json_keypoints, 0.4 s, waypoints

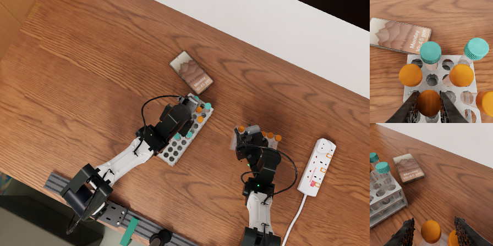R 443 -85 136, 68 63 -38, 68 -73 1, 38. L 421 109 130, 69 -13 -71, -17 -99 1, 20. Camera 159 -11 1470, 16 8 -98, 44 -90 0
{"right": {"points": [361.7, -160.5, 181.5, 423.1, -63.8, 135.6, 462.5, -105.7, 136.0]}, "left": {"points": [337.8, 124.5, 215.0, 417.5, 89.4, 130.0, 424.3, 129.3, 129.5]}}

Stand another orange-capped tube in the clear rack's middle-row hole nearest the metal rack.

{"right": {"points": [361.8, -160.6, 181.4, 423.8, -63.9, 136.2, 463.1, -106.3, 136.4]}, "left": {"points": [338.6, 122.9, 218.8, 418.8, 90.7, 133.9, 424.7, 124.4, 133.5]}}
